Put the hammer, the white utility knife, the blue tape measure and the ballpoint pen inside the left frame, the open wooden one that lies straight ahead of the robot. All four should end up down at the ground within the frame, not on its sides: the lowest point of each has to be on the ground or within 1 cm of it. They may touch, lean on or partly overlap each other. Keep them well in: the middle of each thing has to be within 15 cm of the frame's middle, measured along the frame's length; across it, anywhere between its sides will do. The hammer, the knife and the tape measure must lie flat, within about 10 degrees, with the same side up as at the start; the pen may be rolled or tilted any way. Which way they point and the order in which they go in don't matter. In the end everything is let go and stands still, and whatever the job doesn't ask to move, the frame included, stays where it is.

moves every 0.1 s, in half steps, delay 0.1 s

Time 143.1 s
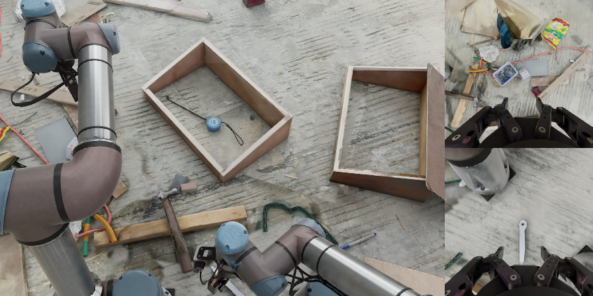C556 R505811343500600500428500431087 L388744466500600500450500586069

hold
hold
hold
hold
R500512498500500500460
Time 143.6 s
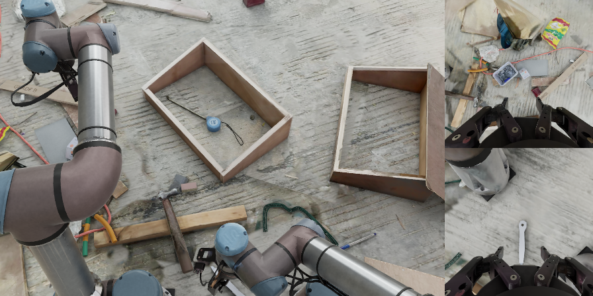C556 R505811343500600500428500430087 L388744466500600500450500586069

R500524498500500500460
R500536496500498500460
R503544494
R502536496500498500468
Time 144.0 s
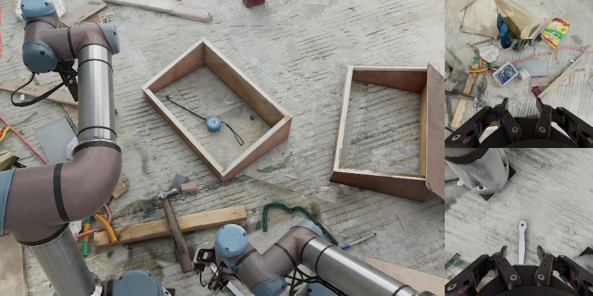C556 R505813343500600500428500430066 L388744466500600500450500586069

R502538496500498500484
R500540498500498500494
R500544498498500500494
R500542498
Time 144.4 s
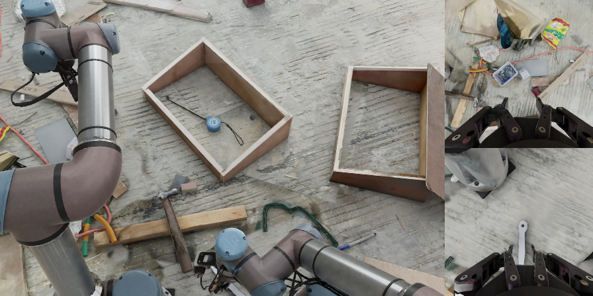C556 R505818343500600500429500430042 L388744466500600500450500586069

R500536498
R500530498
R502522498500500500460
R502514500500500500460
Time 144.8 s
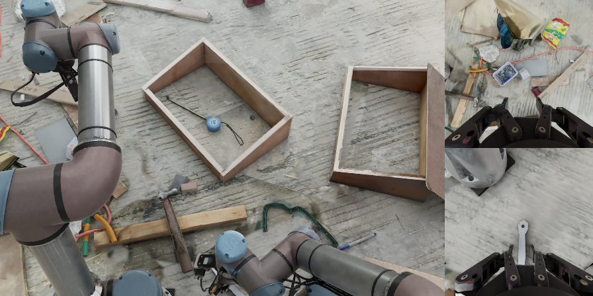C556 R505822342500600500429500430042 L388744466500600500450500586069

R502508500500500500460
R502504500
R500502500500500500472
R502502500500500500480
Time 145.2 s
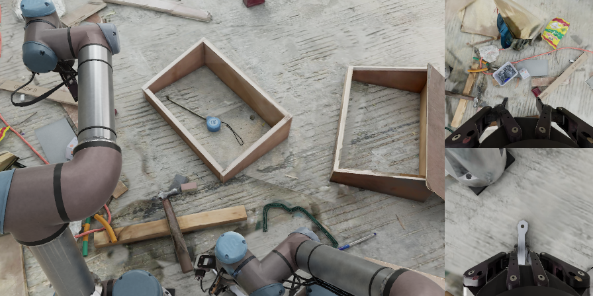C556 R505824342500600500429500430020 L388744466500600500450500586069

R502502500500500500480
R502502500500500500480
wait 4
R500490498
R500478498
R500466498
R500456500
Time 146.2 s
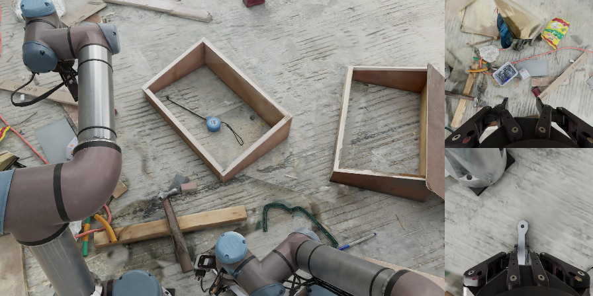C556 R505823342500600500429500430020 L388744466500600500450500586069

R500458500
R500456500
R500454500
R500452500
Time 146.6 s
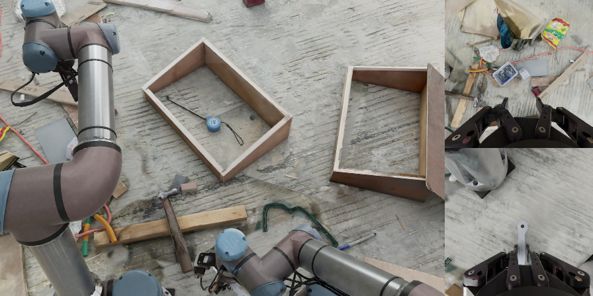C556 R505818342500600500429500430020 L388744466500600500450500586069

R500450500
R500454500
R502466500
R502478500
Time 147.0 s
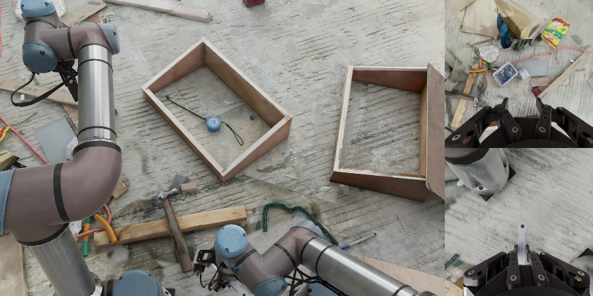C556 R505812342500600500429500430020 L388744466500600500450500586069

R502488500
R500494500
hold
hold
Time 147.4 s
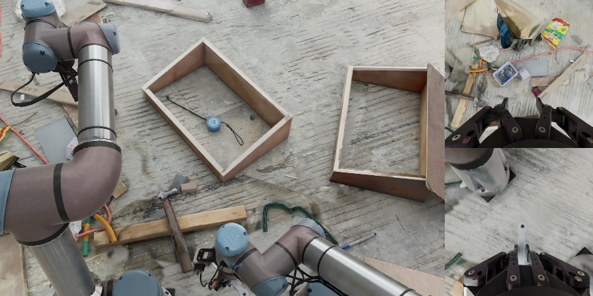C556 R505810342500600500429500430020 L388744466500600500450500586069

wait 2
R495496510
R482480536500496500490
R464460581
R445438635500490500490
R427422694500488500490
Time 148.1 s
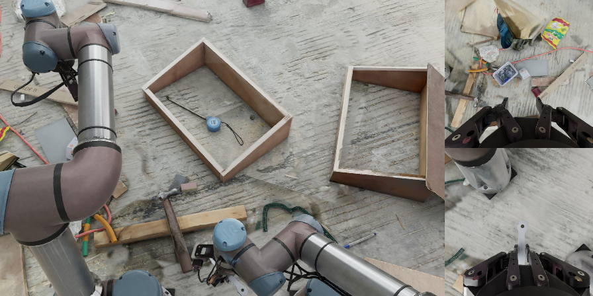C556 R503808346500600500429500429020 L388744466500600500450500586069

R419414751500484500490
R435434711500486500490
R439440751500486500490
R450452788500484500490
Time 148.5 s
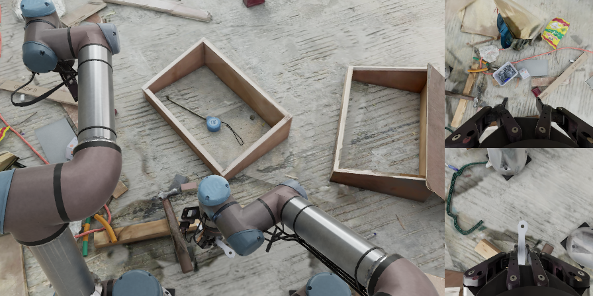C556 R494798371500600500434500425020 L388744466500600500450500586069

R463466738500486500490
R475478779500484500490
R488490708500488500490
R500504751500486500490
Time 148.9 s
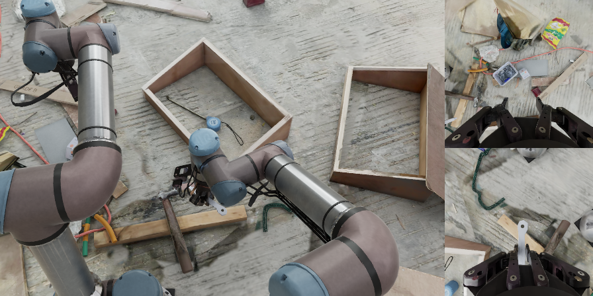C556 R488793402500600500438500421020 L388744466500600500450500586069

R516520785500486500490
R519520735500488500490
R535536755500488500490
R550548754498486500490
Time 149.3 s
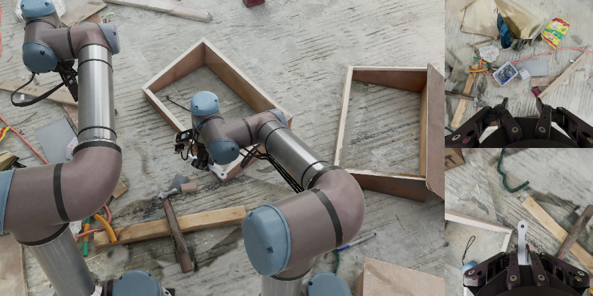C556 R489794432500600500443500418020 L388744466500600500450500586069

R545542697498490500490
R554550692498490500490
R552550666500490500490
R547544633500492500490
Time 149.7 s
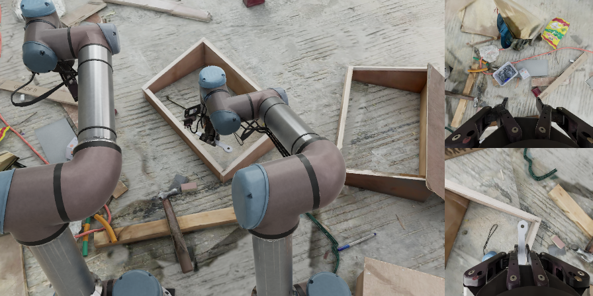C556 R494798459500600500447500415020 L388744466500600500450500586069

R535532592
R523522556
R513512529
R507508515
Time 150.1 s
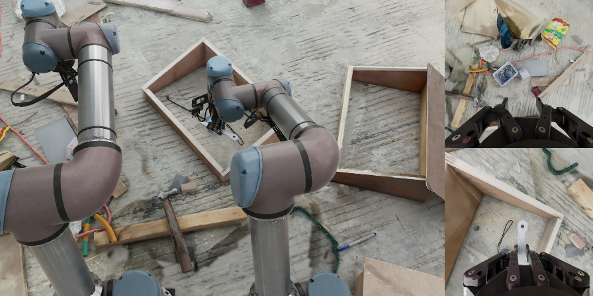C556 R498802471500600500449500414020 L388744466500600500450500586069

R503506506
R502504502
R502504502
hold
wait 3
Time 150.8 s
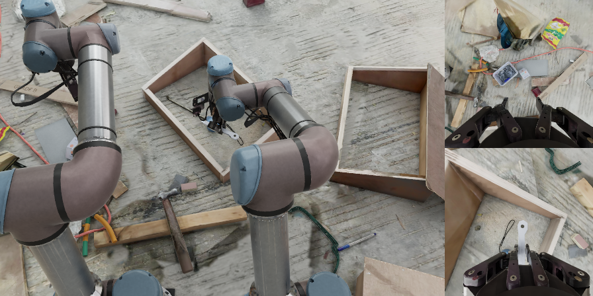C556 R499803473500600500449500414020 L388744466500600500450500586069

R500512500
R500524500
R500534500
R500544498
R500548498
R498550498
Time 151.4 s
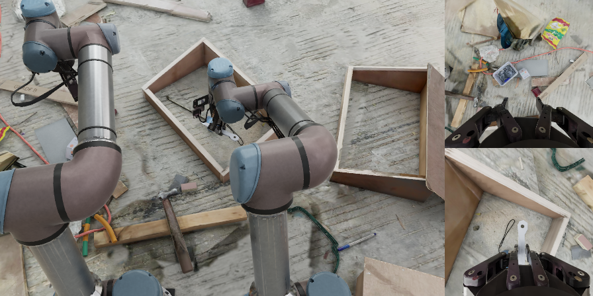C556 R499807473500600500449500414020 L388744466500600500450500586069

R498540496
R498540496
R498542496
R498546496
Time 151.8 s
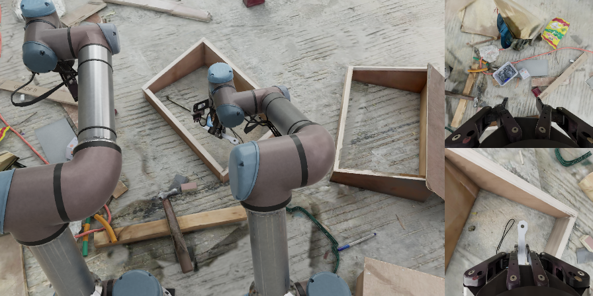C556 R499812473500600500449500414020 L388744466500600500450500586069

R498548498
R498550498
R498550498
R498540496
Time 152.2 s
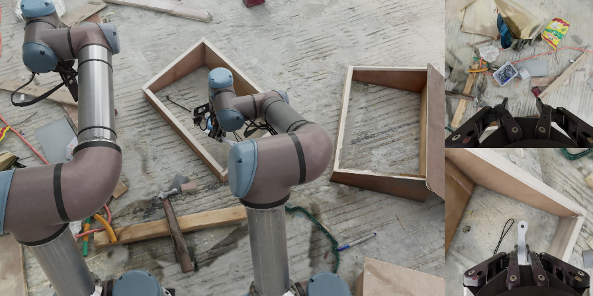C556 R499817473500600500449500414020 L388744466500600500450500586069

R498534496
R498528496
R498520496500500500514
R498514496500500500514
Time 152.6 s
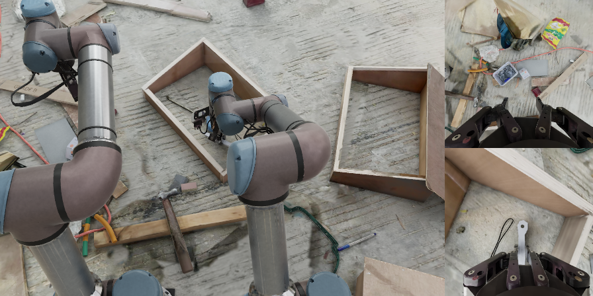C556 R499822473500600500449500414020 L388744466500600500450500586069

R498508496500500500514
R498504498500500500514
R498502498498500500511
hold
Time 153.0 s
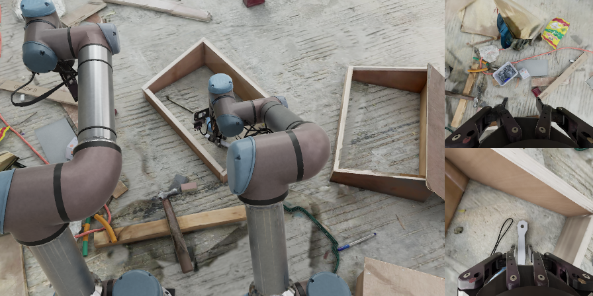C556 R499823473500600500449500414034 L388744466500600500450500586069

hold
hold
hold
hold
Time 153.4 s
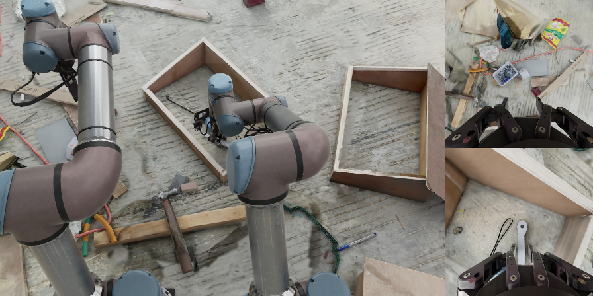C556 R499823473500600500449500414034 L388744466500600500450500586069

hold
hold
R498488500
R500476500
R500464500
